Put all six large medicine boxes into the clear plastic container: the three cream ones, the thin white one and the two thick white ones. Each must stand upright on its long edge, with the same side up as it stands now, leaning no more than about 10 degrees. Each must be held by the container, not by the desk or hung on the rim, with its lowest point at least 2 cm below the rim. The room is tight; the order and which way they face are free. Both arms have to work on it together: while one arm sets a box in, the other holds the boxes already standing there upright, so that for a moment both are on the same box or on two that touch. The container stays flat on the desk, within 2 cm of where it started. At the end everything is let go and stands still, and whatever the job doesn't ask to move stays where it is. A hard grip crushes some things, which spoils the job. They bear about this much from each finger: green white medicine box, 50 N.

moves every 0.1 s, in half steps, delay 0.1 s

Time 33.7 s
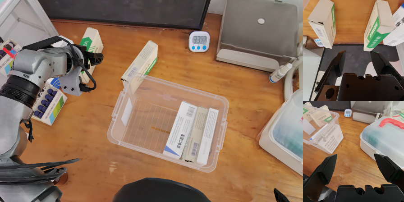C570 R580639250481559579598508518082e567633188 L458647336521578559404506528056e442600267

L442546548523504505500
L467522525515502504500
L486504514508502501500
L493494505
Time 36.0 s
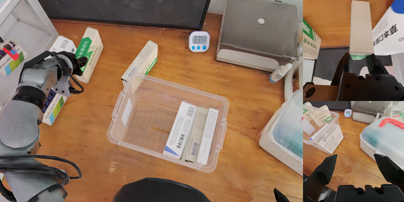C570 R580639250481559579598508518082e567633188 L448661341522571567405500531031e443609268

L507496475500496500490
L512492450500492500490
L521490429500488498490
L537490431501488496490
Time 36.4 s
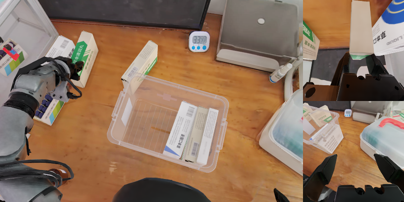C570 R580639250481559579598508518082e567633188 L446661335516572568403498525031e438607264

L537490429501484496490
L535490429503480496490
L533492427503478496490
L531492427503476496490
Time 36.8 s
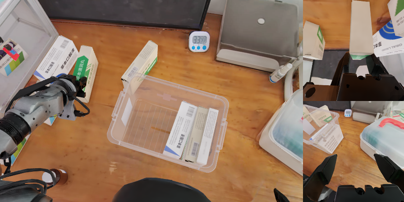C570 R580639250481559579598508518082e567633188 L449660324510572569401498516031e432603256

L529496428503474496490
L524502424502470498490
L523508430502472498490
L518508439502474498490
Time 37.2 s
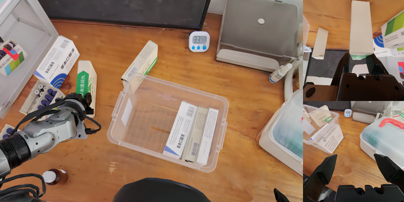C570 R580639250481559579598508518082e567633188 L453661309498571570400499497031e429601250

L511504462502484498490
L510500483
L505500493
L503500496
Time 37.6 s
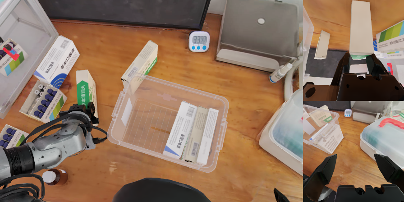C570 R580639250481559579598508518082e567633188 L455661304491571570401500487031e429602250

L503500496
L503500496
hold
hold
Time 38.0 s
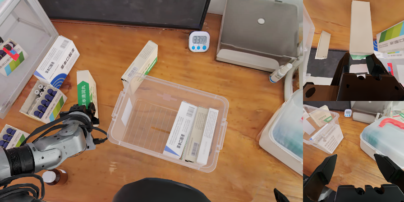C570 R580639250481559579598508518082e567633188 L455661303492571570401500488031e429602250

hold
hold
L500500500500500500520
L500500500500500500520
L500500500500500500517
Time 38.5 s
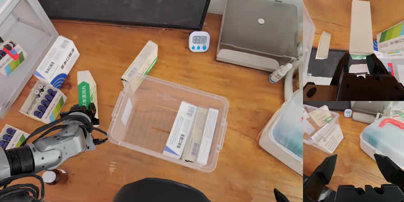C570 R580639250481559579598508518082e567633188 L455661303492571570401500488040e429602250

hold
hold
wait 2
L500474500494500501500
L500448500488502500500
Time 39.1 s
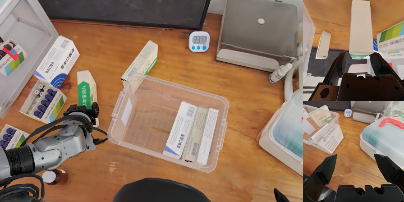C570 R580639250481559579598508518082e567633188 L455661303492571570401500488050e429601250

L497436523467502496507
L498444543446504491507
L492470562434502489505
L488490564429498485500
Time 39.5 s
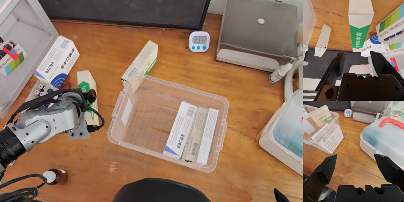C570 R580639250481559579598508518082e567633188 L455651309493582556400498491056e431599251

L486518548446494489500
L484530530463490493500
L483524510483490496500
L493508507494496497500
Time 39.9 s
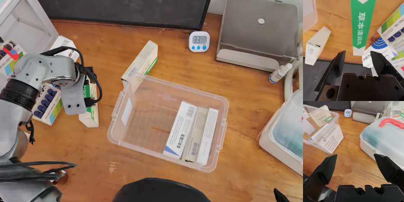C570 R580639250481559579598508518082e567633188 L454654318497596529401499490057e441602267

L493496505
L501496504
L504494503
L507494505
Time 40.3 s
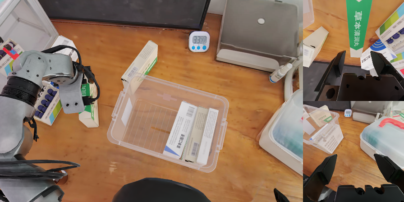C570 R580639250481559579598508518082e567633188 L452655318496596526401499488057e442602268

L505494505
L504496503
L502498502
hold
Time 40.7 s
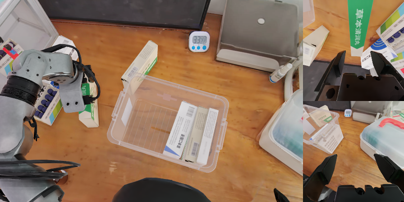C570 R580639250481559579598508518082e567633188 L452655318497596527401500488057e442602268

hold
L502516500500498500500
L504534499
L502546500
L500546500
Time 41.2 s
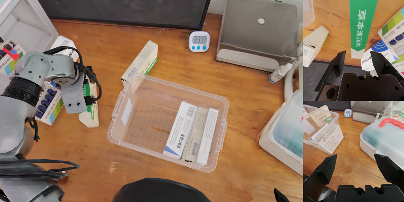C570 R580639250481559579598508518082e567633188 L453658318497596527401501487057e442603268

L498528500
L498514500
L498504500500500502460
L498504498500500502460
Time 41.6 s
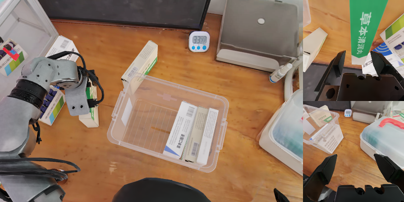C570 R580639250481559579598508518082e567633188 L453662319497596528401501487051e442605268

L498504498500500502460
L498504498500500502470
L496504499498500502470
L496504499498500500470
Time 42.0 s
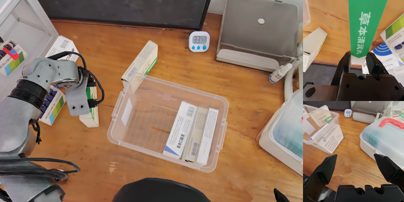C570 R580639250481559579598508518082e567633188 L453662319497596528401501487031e442605268

L501476496
L507446493
L524404487498506498490
L538380483497510492490
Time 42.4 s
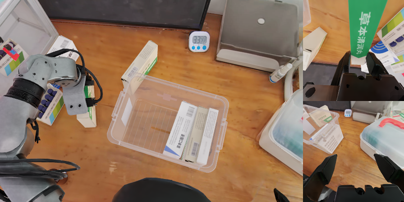C570 R580639250481559579598508518082e567633188 L453657318495596527401498487031e442603268

L551366475499518490490
L557364470500520488490
L566366465502524488490
L578372462502526486490
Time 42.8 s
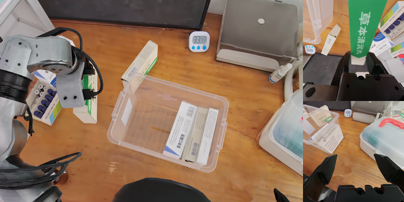C570 R580639250481559579598508518082e567633188 L461633315501596529400502496031e443594267

L603398458500530488490
L624424458497532490490
L639460455496530497490
L643482455494524501490
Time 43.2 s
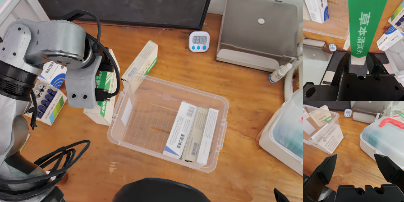C570 R580639250481559579598508518082e567633188 L475617310510595529401507512031e447587267

L643506453494520503490
L643510455496518503490
L614510463500512500490
L589504472504508499490
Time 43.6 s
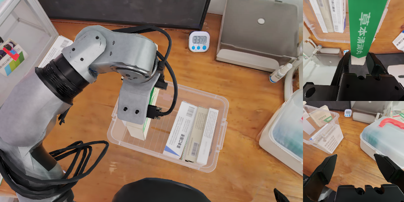C570 R580639250481559579598508518082e567633188 L503618301511597523404505528031e461582270

L549496486e529480492
L525492493e515482490
L502492502
L502496500
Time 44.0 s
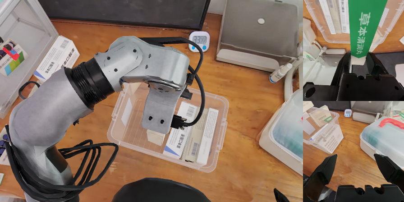C570 R580639250481559579598508518082e567633188 L512618299511596525405503531031e467580270

L504494499
L504492499
L504492499
L502494500
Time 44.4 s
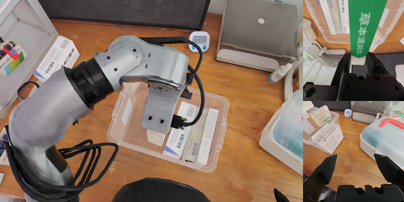C570 R580639250481559579598508518082e567633188 L512618298512596525405504531031e467580270

hold
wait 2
L500524500
L502546500
L500572500
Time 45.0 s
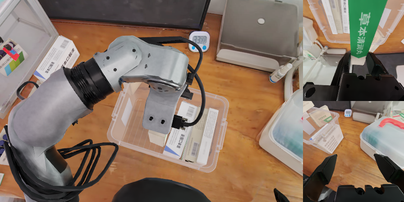C570 R580639250481559579598508518082e567633188 L512618298513596525405505530031e467580270

L500582500502500500490
L500586502
L502588502502500498490
L504586501
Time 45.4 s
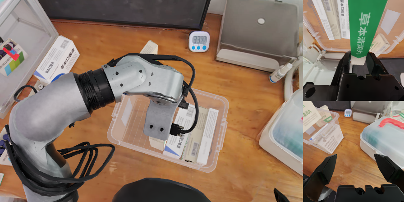C570 R580639250481559579598508518082e567633188 L513633298514596524405506530031e465584273

L506586499
L508582499502502498490
L508580499
L508570501e504548514
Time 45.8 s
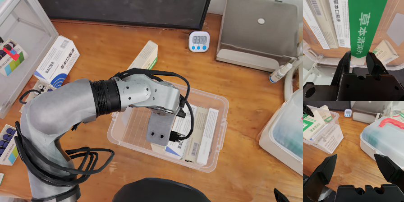C570 R580639250481559579598508518082e567633188 L513648297515596523405508530031e465591275

L508564499e506548513
L510546501
L512530502506502497490
L510516501
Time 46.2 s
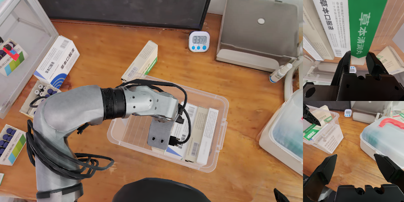C570 R580639250481559579598508518082e567633188 L514659297515596523405508530031e466598277

L504508501
hold
hold
hold
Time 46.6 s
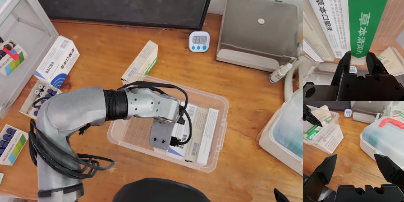C570 R580639250481559579598508518082e567633188 L515660297516596524405508530031e467599277

hold
hold
hold
hold
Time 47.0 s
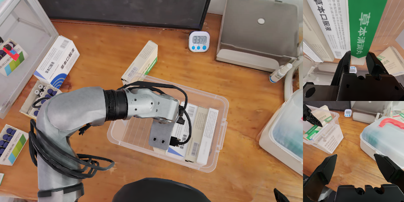C570 R580639250481559579598508518082e567633188 L515660297516596524405508530031e467599277

hold
L498500500500500500514
L496498501500500500508
L496500501500500500507
hold
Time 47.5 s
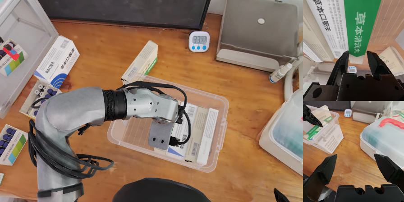C570 R580639250481559579598508518082e567633188 L515660297516596525405508530040e466599277

hold
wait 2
L498472500
L496444501
L488404502500500498512
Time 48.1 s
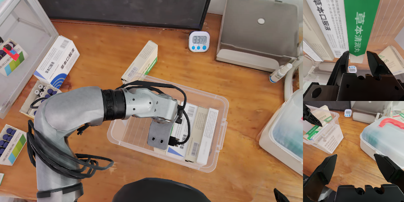C570 R580639250481559579598508518082e567633188 L514658298516595525405508531040e465598277

L480384503501502496512
L442400522508504497522
L410426538514508496516e424490472
L380462556520506497509e411514467
